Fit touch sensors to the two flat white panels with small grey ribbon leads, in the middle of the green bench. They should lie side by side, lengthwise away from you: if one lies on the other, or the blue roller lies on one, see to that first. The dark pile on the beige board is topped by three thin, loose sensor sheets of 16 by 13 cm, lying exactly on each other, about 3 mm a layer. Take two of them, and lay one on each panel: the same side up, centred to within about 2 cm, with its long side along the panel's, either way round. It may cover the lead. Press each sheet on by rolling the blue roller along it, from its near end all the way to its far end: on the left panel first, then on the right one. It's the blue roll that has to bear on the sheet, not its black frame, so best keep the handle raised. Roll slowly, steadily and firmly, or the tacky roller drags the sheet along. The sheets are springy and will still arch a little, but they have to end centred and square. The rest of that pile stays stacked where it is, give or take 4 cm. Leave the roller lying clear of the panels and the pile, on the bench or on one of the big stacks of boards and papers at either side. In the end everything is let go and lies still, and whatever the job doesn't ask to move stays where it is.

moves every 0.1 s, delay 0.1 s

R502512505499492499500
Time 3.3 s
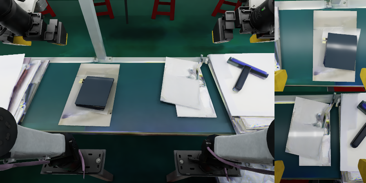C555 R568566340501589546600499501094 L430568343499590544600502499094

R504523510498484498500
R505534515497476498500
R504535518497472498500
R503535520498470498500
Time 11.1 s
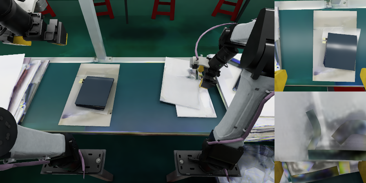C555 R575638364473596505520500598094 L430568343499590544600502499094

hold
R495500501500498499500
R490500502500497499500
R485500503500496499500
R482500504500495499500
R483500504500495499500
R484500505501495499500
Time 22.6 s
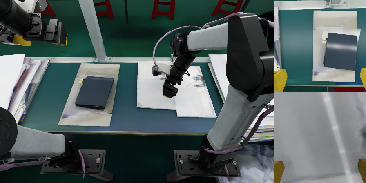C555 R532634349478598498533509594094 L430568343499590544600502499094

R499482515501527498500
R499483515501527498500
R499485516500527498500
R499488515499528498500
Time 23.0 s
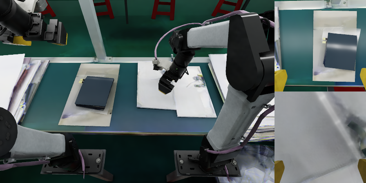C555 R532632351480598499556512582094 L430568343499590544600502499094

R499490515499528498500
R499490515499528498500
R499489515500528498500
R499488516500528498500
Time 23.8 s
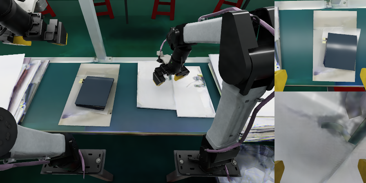C555 R532632355485599497590515540094 L430568343499590544600502499094

R498489514500528498500
R499490514500528498500
R499495514500524498500
R499499516501521499500
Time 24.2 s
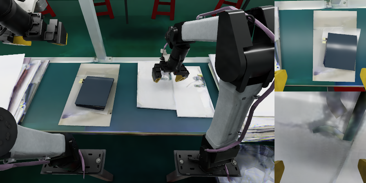C555 R531632356486599495598515514094 L430568343499590544600502499094

R498503515503514499500
R499503513504509499500
R499501514506504500500
R498501514507502500500
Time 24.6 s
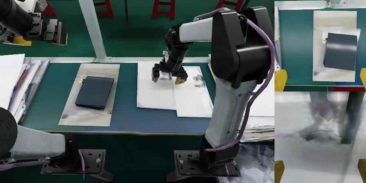C555 R531635357486599492599514500094 L430568343499590544600502499094

R499499512507501500500
R499501511507500500500
R500503510506500499500
R500506509506500499500
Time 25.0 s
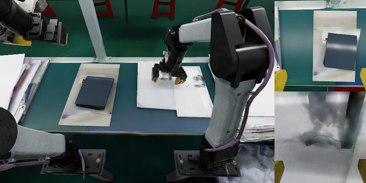C555 R531636358486599493599514498094 L430568343499590544600502499094

R500506508506500499500
R500506508506499500500
R500506508506499500500
R500505508505499500500
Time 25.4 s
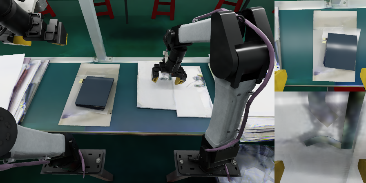C555 R531636358487599494599513497094 L430568343499590544600502499094

R500505508505499500500
R500505508505499500500
R500505508505499500500
R500505508505499500500
R500505508505499500500
R500505508505499500500
R500505508505499500500
R500505508505499500500
R500505508505499500500
R500505508505499500500
R499504510505499500500 L504514501498501500480
R498503512505499500500 L509529502496503499480
R497503513505499500500 L510536502495503499489
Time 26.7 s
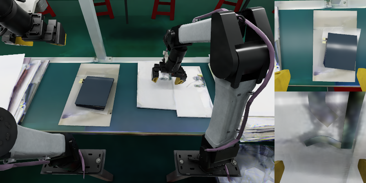C555 R531636358487599494599513497094 L430570343499590543600501499081

R495503513505499500500 L512537504496503499478
R493502513505499500500 L512535506498503500479
R493502513506499501500 L511532506499503500489
R491502513506499501500 L511533506498503500479
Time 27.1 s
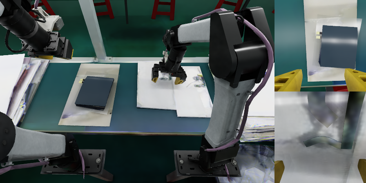C555 R531636358488599493599512497094 L435584343503594535600499494054

R489502512506499502500 L510534507499503500479
R488502512506499502500 L510533506498502500489
R486501512506498503500 L510537506497502500479
R485501512506498503500 L511538508497503500479
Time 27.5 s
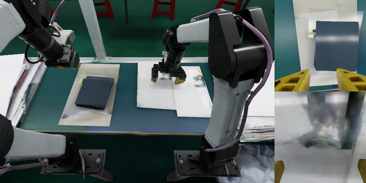C555 R531637358490599494599510497094 L438595344505595531599498490029

R484501512505498504500 L510539507496503500488
R482501511505498504500 L509541506496502500487
R481501511505499505500 L508542506497502500488
R482501511505498505500 L506534505
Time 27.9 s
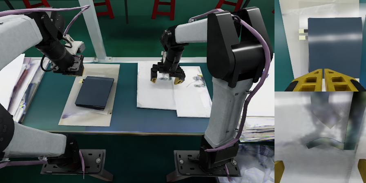C555 R530637358492599494600508497094 L442607345507596526599496487001

R481500510505498506500 L503534504
R481500510505498506500 L501531505
R481500510505498506500 L501530503
R482500510505498506500 L501528503
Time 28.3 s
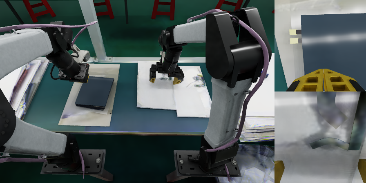C555 R529637358492599494600508497094 L443616345508597525599496486000

R484501510505499506500 L501523503
R485500510505499506500 L500520503
R485501510505499506500 L500518501
R485501510505498506500 L500515500
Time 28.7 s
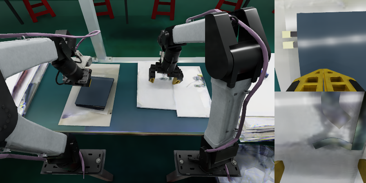C555 R528637358492600494600508497094 L443624346508596525599496486000

R485501509505498505500 L500514499
R486501509505498505500 L500514498
R486501509505498505500 L500515497
R486500509504498506500 L500515496
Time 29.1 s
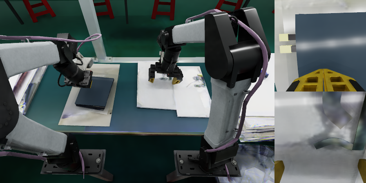C555 R528637358492600495600508497094 L443627347508596526599496486000

R487500509504498506500 L500512497
R487500509504498506500 L500509497
R487500509504498506500 L500509496
R487500509504498506500 L500509494497500500500
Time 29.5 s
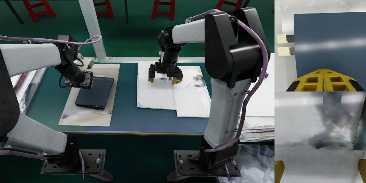C555 R528637358492600495600508497094 L443628347507596527599496486000

R487500509504498506500 L500509493497500500500
R487500509504499506500 L500509493496500500500
R487500509504499506500 L500508493496500500500
R487501509504498506500 L500508493496500500500
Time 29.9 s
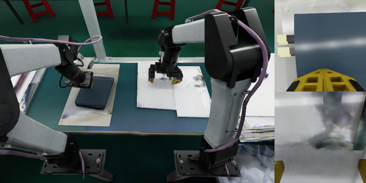C555 R528637358492600495600508497094 L443628348507596528599496486000

R487500509504498506500 L500508493496500500500
R487500509504498506500 L500507493496500500500
R487500509504498506500 L501507493496500500500
R487500509504498506500 L501507493496500500500
R487500509504499506500 L501507493496500500500
R487500509504499506500 L501507493496500500500
R488500508504498505500 L501507493496500500500
R488500508504498504500 L501506493496500500500
R488499507504498503500 L507507491496500500500
R489499506504498502500 L513507490496500500500
R492499506504499501500 L517507489496500500500
R495499506503500501500 L521507486495500499500
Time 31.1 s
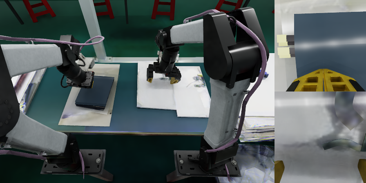C555 R526637359491600496600509499094 L444628348505595529599499486000

R497499505 L522507484495500498500
R497500505 L522507481494499498500
R497499505 L522507480493499497500
R498499505 L521507479493499498500
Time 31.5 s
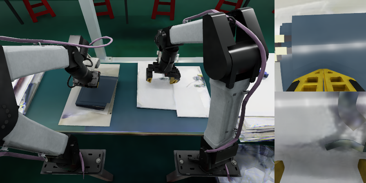C555 R525637359491600496600509498094 L450628349505595532599500485000

R498500505 L521507479492499498500
R498500505 L520507478492499498500
R498499505 L514496479492499498500
R498500505 L507485480492499498500
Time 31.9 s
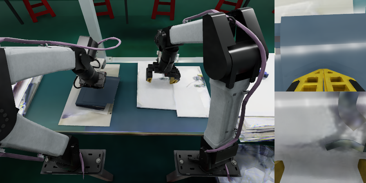C555 R525637359491600496600509498094 L456628348506595532599499485000

R498499505 L503475482491499499500
R498500505 L502466487493500499500
R498499505 L503464496497500499500
R498500505 L503464501498500499500
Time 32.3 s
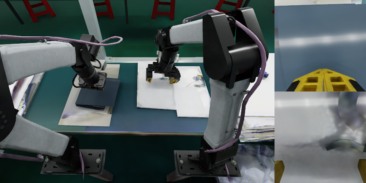C555 R525637359491600496600509498094 L457626343504597523599499486000

R498500505 L503468500497500500500
R498500505 L503470501497500500500
R498500505 L502475500496501501500
R498499505 L501480499496500501500
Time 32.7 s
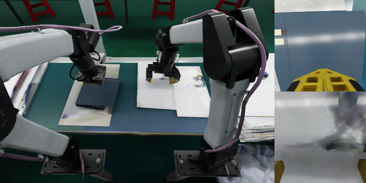C555 R525637359491600496600509498094 L458618344504598519599499486000

R498499505 L501481499496500501500
R498500505 L501481500497500501500
R498500505 L501480501498500501500
R498500505 L501481502
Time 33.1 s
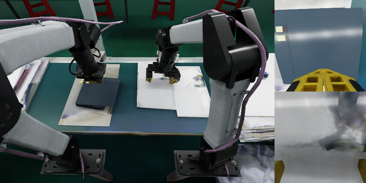C555 R525637359491600496600509498094 L458615343503599514599499486000

R498499505 L501484502
R498500505 L500487501
R498499505 L500488502
R498500505 L500488503
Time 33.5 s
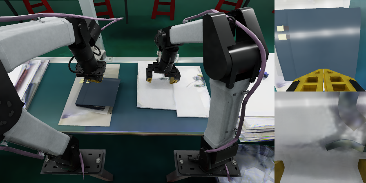C555 R525637359491600496600509498094 L458614343502599512599499486000

R498500505 L501488504
R498500505 L501490504
R498499505 L500493502
R498500505 L499496500
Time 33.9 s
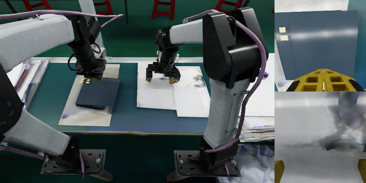C555 R525637359491600496600509498094 L458612344502599513599499486000

R498500505 L499497500
R498500505 L500497501
R498499505 L500497501
R498500505 L500497501
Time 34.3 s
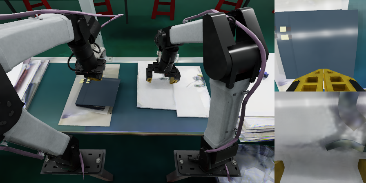C555 R525637359491600496600509498094 L458612343502599513599500486000

R498499505 L500498501
R498500505
R498499505
R498499505
R498500505
R491478501502500506491
R484456497502500512491
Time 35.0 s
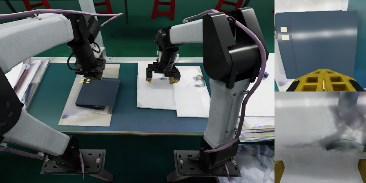C555 R525637359491599496600509498093 L458611344502599514599500486000

R473452491505502518488
R469451486509505520492
R467457481511508521488
R465468481511510521492
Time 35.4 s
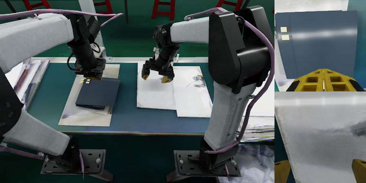C555 R515629355472596498596528498077 L458611344502599514599500486000

R474477491510509516500
R473479496511510516492
R471476498513512517492
R476476499512511515500
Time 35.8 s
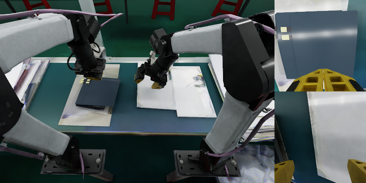C555 R505627347456590503589544493066 L458611344502599514599500486000

R472473499514511517493
R469472501515512519493
R476475502513511516500
R471473503514512518492
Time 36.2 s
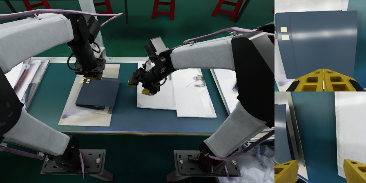C555 R495626340443582510581558490057 L458611344502599514599500486000

R470472507515513520492
R476474507514512517500
R479479514513511513500
R483482522513511509500
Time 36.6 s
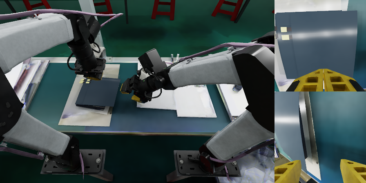C555 R487627334434573515573568488050 L458611344502599514599500486000

R485488521512510507500
R490495518510509504500
R496496518508509502500
R498494519508508501500
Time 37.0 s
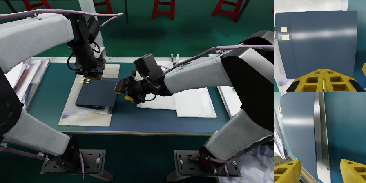C555 R480627335428567520566574489050 L458611344502599514599500486000

R499492520508508501500
R499494518508507500500
R499494517508507500500
R498494518508506500500
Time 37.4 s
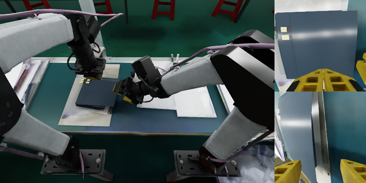C555 R478629335428566521565575489050 L458611344502599514599500486000

R499494518508506500500
R501492518508507500500
R502488518508507500500
R503486518508507500500
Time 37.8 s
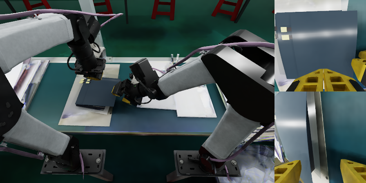C555 R477631335428566521566575489050 L458611344502599514599500486000

R504486518507506500500
R504487517507506500500
R504486517508506500500
R504486517507506500500
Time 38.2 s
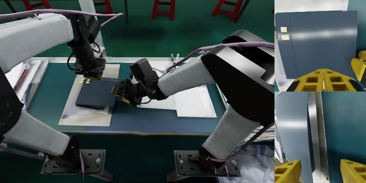C555 R477631336429566522566574489050 L458611344502599514599500486000

R503487514506505501500
R501487510505503502500
R499490507504502502500
R499494504
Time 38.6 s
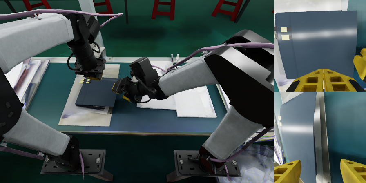C555 R477629338430565528566575490050 L458611344502599514599500486000

R500498502
hold
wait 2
R492500501499497500500 L487500502503500498500
R485502503499495500500 L474500505506500497500
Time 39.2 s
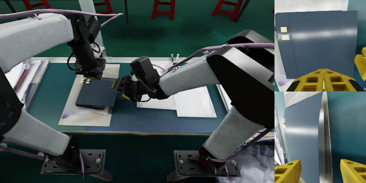C555 R477628339429564530565576491050 L458611344502599514599500486000

R480503503499495500500 L464501506509500496500
R480512497497495498500 L462505506509501495500
R482518492496496496500 L478507504506504496500
R479516491496496496500 L493507504503505497500
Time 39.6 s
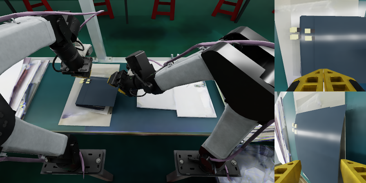C555 R472624344428561532563578493050 L447609345503597522600499491000

R486515492496498496500 L504507502501506497500
R493516493496499496500 L505507500500504497500
R503512493496499500476 L505508499500503498500
R507506494496499503476 L504508499499503498500
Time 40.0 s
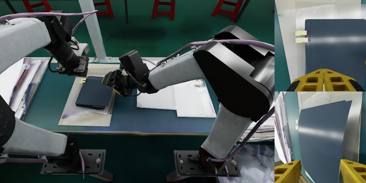C555 R467623343426561530562578495044 L444609346505597525599498489000

R508496494497499504469 L503506499
R507486494497498504481 L502503500
R500473494498498503483 L502503500
R493468493497498501494 L501503499
